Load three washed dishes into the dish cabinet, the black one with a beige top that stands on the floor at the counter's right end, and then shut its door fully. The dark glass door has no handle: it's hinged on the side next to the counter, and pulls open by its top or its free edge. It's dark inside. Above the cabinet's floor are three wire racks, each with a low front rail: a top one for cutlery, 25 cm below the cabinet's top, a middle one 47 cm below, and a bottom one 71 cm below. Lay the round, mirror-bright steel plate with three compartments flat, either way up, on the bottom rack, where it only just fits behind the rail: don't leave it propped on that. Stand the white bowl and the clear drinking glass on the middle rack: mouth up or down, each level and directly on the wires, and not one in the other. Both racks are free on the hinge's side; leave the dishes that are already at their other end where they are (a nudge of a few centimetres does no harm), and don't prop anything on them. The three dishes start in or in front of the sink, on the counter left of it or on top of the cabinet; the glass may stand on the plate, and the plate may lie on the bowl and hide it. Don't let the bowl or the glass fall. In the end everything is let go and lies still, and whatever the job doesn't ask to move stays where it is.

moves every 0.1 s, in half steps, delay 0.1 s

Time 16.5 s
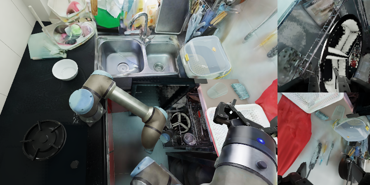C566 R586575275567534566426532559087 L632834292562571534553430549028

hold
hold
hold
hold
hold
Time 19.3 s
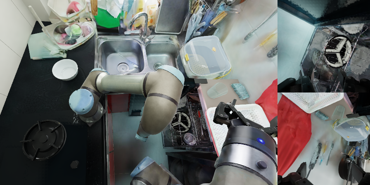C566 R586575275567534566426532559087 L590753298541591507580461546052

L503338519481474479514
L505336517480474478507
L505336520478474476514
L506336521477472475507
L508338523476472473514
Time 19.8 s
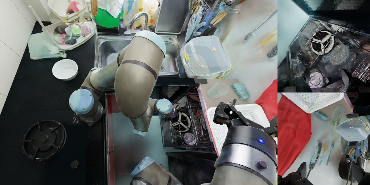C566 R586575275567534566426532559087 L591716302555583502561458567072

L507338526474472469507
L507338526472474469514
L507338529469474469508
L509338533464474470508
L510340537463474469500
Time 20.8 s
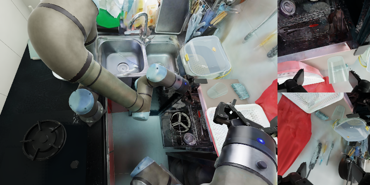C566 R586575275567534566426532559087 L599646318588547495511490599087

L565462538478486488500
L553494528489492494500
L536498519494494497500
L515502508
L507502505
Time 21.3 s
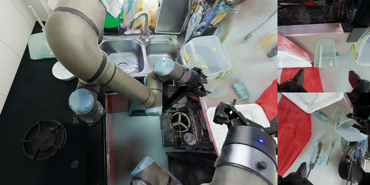C566 R586575275567534566426532559087 L609641324591541497503500600087

hold
hold
L507506502
L514512501
L533524497
L545534496
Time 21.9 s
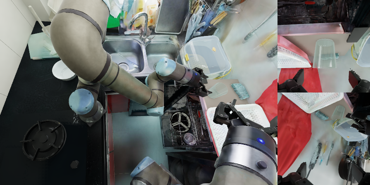C566 R586575275567534566426532559087 L612643324591541497503500600087

L564544496
L571548497
L571544497
L564538498
L551526499
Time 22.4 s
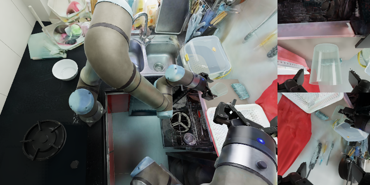C566 R586575275567534566426532559087 L625652323591541497503500600087

L541520500
L525512501
L517508501
L506504500500500500460
L501502501500500500460
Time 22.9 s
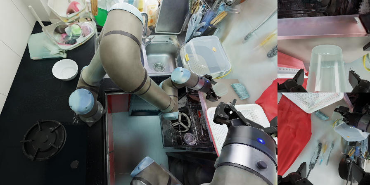C566 R586575275567534566426532559087 L633655323591541497503500600087

L499502501500500500460
L500502500500500500460
L500502500500500500460
L500502500500500500460
L500502500500500500460
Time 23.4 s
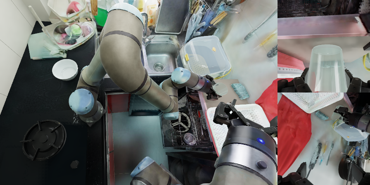C566 R586575275567534566426532559087 L633655323591541497503500600069

L500502500
L499502501
L499502501
hold
L500496500
L500490500
L500472500
L501456501
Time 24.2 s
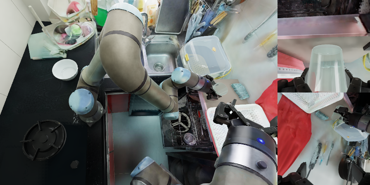C566 R586575275567534566426532559087 L633655323591541497503500600069

L501454501
L501466501
L500482500
L500488500
L500492500
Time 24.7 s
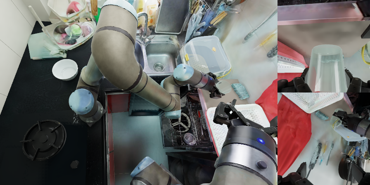C566 R586575275567534566426532559087 L633649323591541497503500600069

L500492500
L500492500
L500494500
L500494500
L500494500
L500496500
L500496500
L500496500
L500496500
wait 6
L489490500500496500490
L479482501499490499490
L446462498497478497490
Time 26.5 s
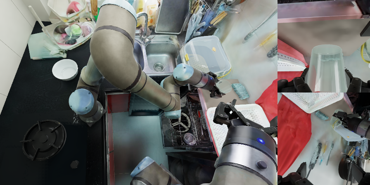C566 R586575275567534566426532559087 L631646323591540499501500600069

L425448498494470497490
L388448500496464496490
L370462503497462494490
L364512494502470496490
L375550485502480496490
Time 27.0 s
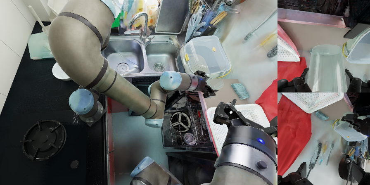C566 R586575275567534566426532559087 L607637323590537522475503597069

L408604468503492500490
L431622457503498503490
L461642452502502509490
L471644453502502509490
L485650460501504510490
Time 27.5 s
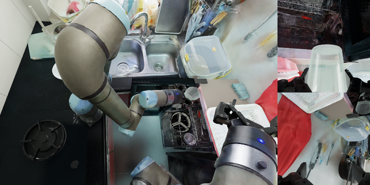C566 R586575275567534566426532559087 L592664314589539525472500596069

L489652467501506510490
L494656479500508511490
L497656481498508510490
L502656487498510510490
L503656492498510510490
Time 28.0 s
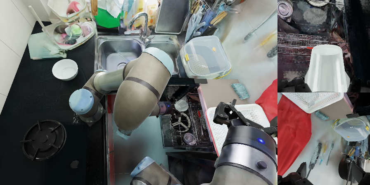C566 R586575275567534566426532559087 L591698309587545520478500598069

L506658495500510508490
L507658496500510508490
L513656499500510506490
L515654502500510503490
L524642502502508496490
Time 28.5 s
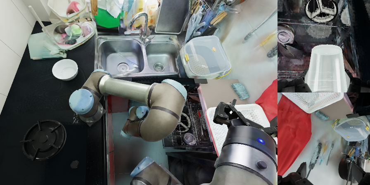C566 R586575275567534566426532559087 L594733308586549512486500599069

L529632505500506492490
L535602506500502489490
L536582507500498489490
L528550504502498490490
L518536505500498494490
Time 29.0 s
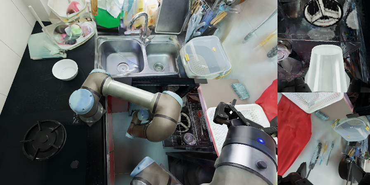C566 R586575275567534566426532559087 L601754308590542511488500599069

L507518505
L501510501
L497506503
L496506501
L497504500
L497504500
L499504501
L499504501
L499504501
L497504500
L497504500
L499504501
L499504501
L507506502
L515506502501498501490
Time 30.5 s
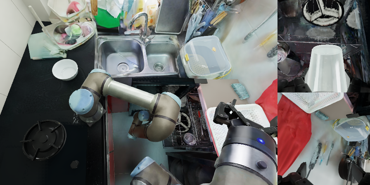C566 R586575275567534566426532559087 L603757309591541511487501599069

L542510507501494501490
L562510508500490500490
L587510512500486500490
L593512512500486500490
L598514515500484500490
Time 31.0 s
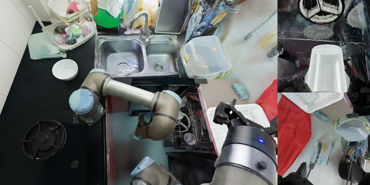C566 R586575275567534566426532559087 L618759310589541518480500598069

L598514515500484500490
L594518517500482500490
L593520518500482500490
L590522521500482500490
L588522522501482501490
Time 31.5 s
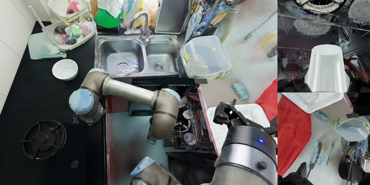C566 R586575275567534566426532559087 L640762314586540530467500594069

L588522525501480501490
L587522523500478500490
L581522523500480500490
L573522520500482500490
L564524520501484501490
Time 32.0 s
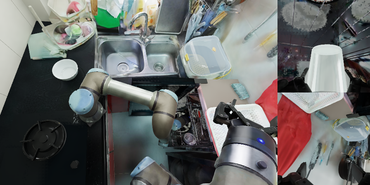C566 R586575275567534566426532559087 L660766319581540543453500588069

L560524518500484500490
L549524518500488500490
L539524516499490501490
L521522511500494503490
L511520506
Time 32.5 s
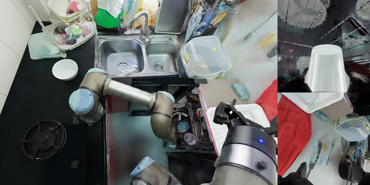C566 R586575275567534566426532559087 L671770322576541550445500584069

L500514503
L500512503
L497508503500498500519
L497508503500498500519
L496506501500498500519
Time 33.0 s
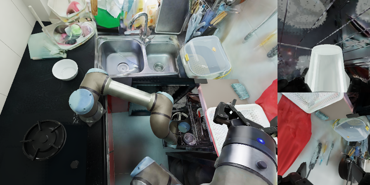C566 R586575275567534566426532559087 L671772322576541551444500583073

L497506500501500501515
L497506500
L499506499
L497506500
L497506500
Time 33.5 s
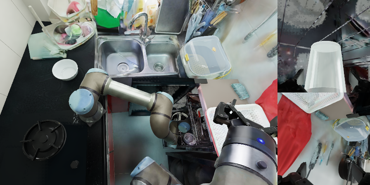C566 R586575275567534566426532559087 L671772322576541551444500583088

L496506498
L496506498
L496506498
L499504499
L499506499
L499504499
L497506500
L497504500
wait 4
L493500495
L488498492
L474488480
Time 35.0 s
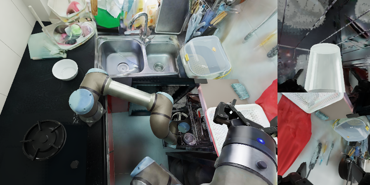C566 R586575275567534566426532559087 L670773322576541551444499583088

L466478474
L440472468499508499500
L425470469499514499500
L401466472500524500500
L391464476500530500500
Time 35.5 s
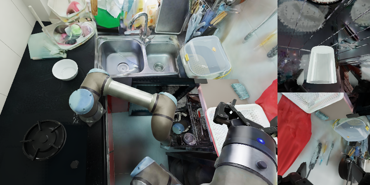C566 R586575275567534566426532559087 L655768316579541545451500587088

L378464482500536500500
L376466481499538499500
L372468482500534500500
L369468482500532500500
L364468479500528503500
